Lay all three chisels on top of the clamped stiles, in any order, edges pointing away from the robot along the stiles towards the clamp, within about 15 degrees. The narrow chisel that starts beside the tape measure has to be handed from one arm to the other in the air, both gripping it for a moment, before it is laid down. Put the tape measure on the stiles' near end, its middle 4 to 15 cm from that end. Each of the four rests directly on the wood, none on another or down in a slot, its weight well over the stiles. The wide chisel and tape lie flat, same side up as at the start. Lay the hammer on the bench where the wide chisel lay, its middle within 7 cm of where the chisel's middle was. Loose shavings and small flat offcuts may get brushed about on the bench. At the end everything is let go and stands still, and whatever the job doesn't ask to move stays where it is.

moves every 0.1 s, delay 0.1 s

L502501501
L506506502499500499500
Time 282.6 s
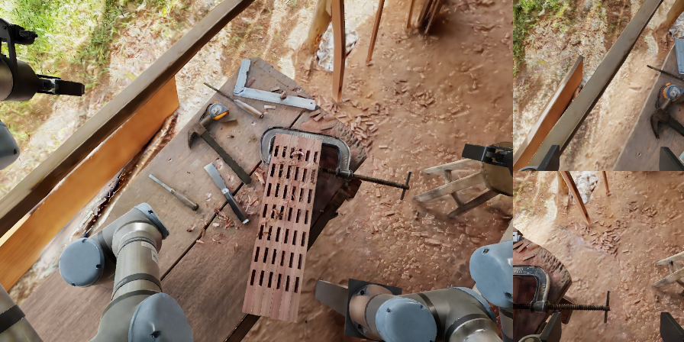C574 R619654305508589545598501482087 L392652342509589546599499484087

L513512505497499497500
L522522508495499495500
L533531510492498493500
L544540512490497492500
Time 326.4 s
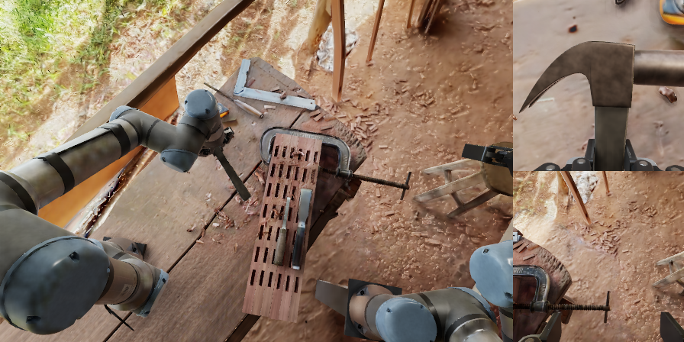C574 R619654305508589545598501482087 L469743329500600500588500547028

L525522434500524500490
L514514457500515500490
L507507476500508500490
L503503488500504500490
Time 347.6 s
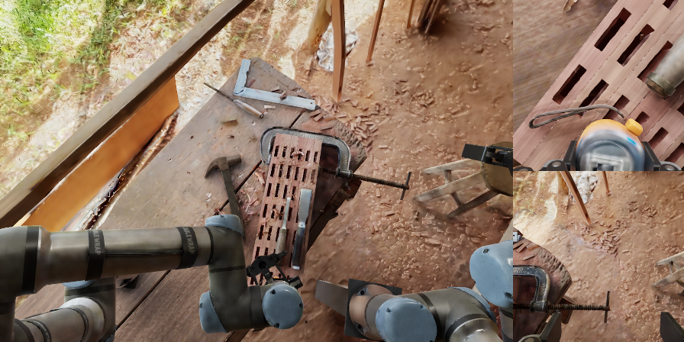C574 R619654305508589545598501482087 L513732230500600500588500547058

L501503501
L501503501
L501502501
hold
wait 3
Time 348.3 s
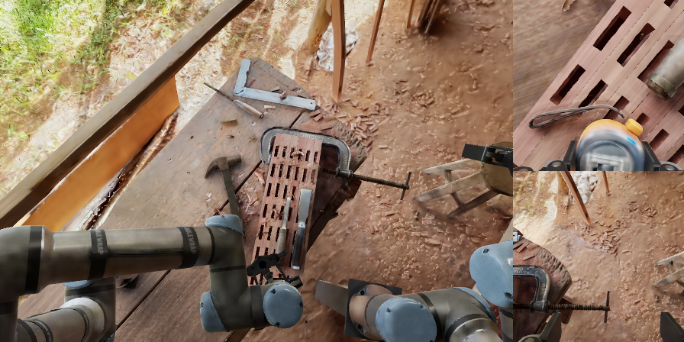C574 R619654305508589545598501482087 L513733230500600500588500547058

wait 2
L500499499500500500518
L500499499500500500518
L500499499500500500518
L500499499500500500518
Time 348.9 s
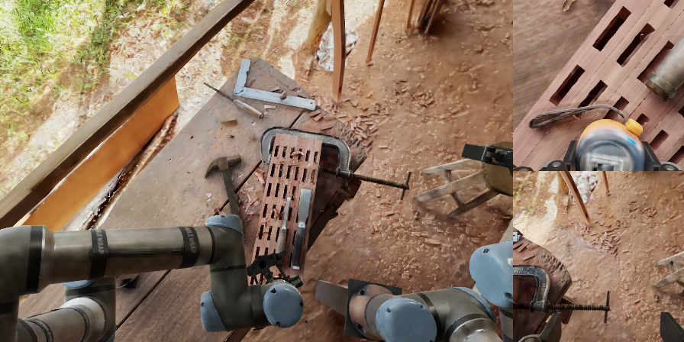C574 R619654305508589545598501482087 L513733230500600500588500547063

L500494500500500500513
L500489500
L500473500
L500460500
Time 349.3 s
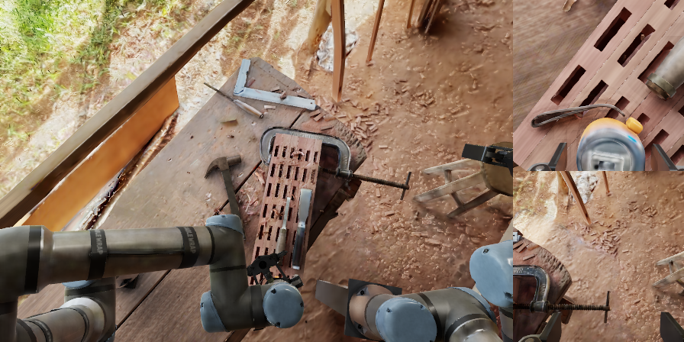C574 R619654305508589545598501482087 L513732230500600500588500547076

L498453509498496499500
L496450519497492497500
L497461519497492497500
L497473515498493498500
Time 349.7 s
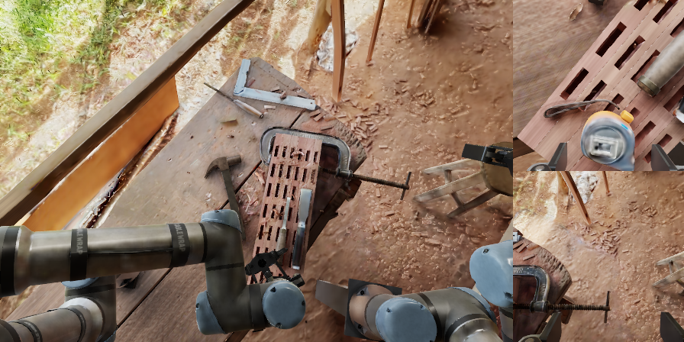C574 R619654305508589545598501482087 L512721232501600499586500550076

L499485509499496499500
L500492505
L500496503
L500498502
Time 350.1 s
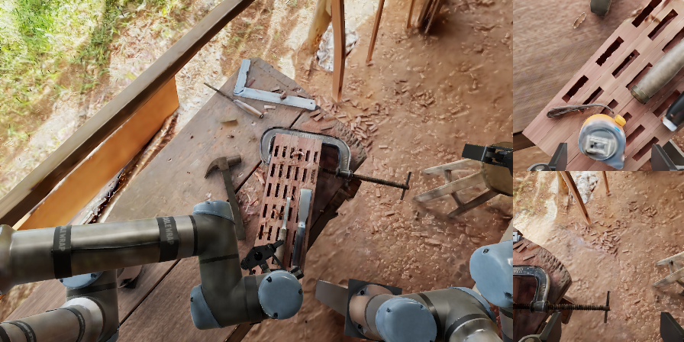C574 R619654305508589545598501482087 L512717235502600498585500553076

hold
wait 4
L503501505500499500500
L510502522499498500500
L519505548498495500500
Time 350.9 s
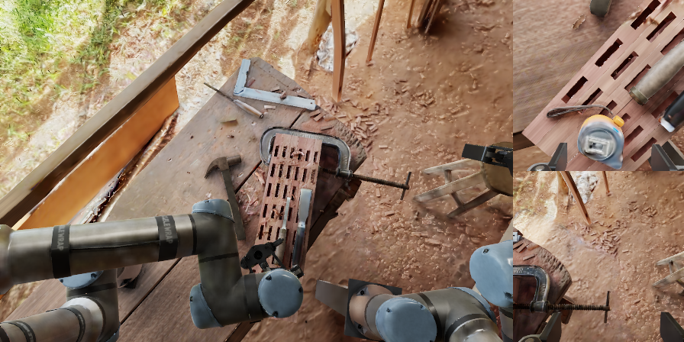C574 R619654305508589545598501482087 L512717236502600498584499554076

L528508581496492500500
L533512617495489499500
L527511601496491499500
L523515627495489498500
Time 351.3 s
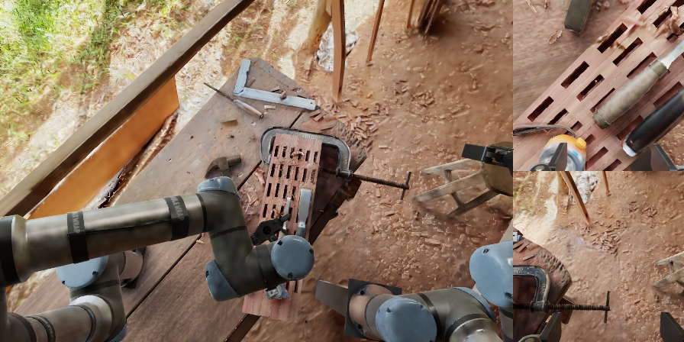C574 R619654305508589545598501482087 L520719256503600495581501559076

L514519653494487498500
L508516628495489498500
L495521655495487497500
L492517616496491498500
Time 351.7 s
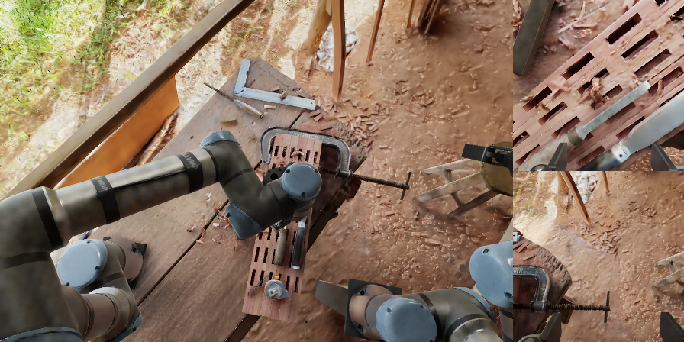C574 R619654305508589545598501482087 L525722288505599491575502567076

L477522644496489496500
L479518610497491497500
L461523639496489496500
L467519606497491497500
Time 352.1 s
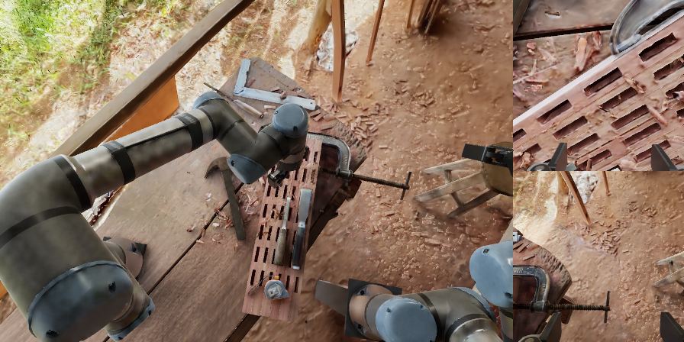C574 R619654305508589545598501482087 L521727319509599488569503573076

L448524631497489495500
L457519599498492496500
L439524617498490495500
L451519588498492496500
